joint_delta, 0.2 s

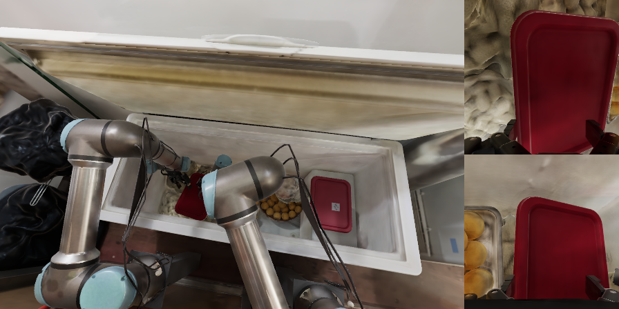R joints 118 -14 88 -154 -61 37, 388 212 280, -36 36 -86, 24 93 29, 88. L joints 93 -15 96 -135 -112 -157, 404 350 259, -53 -41 -74, -6 -85 52, 87. Camera 182 -47 1456, 36 12 -92, 15 -99 -7

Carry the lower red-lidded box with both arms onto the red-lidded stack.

R502503496500501502500 L500501498503500502501
